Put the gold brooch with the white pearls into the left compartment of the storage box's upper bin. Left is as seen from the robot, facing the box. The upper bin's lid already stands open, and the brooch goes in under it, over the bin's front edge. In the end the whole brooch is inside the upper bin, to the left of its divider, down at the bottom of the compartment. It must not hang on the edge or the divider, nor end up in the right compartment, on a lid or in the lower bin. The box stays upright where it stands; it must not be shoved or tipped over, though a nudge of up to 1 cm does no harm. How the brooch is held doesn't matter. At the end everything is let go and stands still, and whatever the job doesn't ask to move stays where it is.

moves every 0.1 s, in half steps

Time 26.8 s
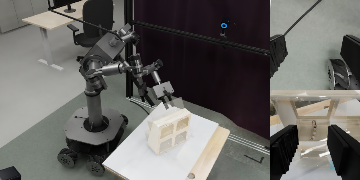C534 R562771594541563434415499447039e506696585 L526907801520598493469500405072e455793826 E500544

hold
hold
hold
hold
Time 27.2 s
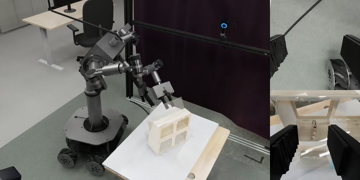C534 R562771594541563434415499447039e506696585 L526907801520598493469500405072e455793826 E500544

done
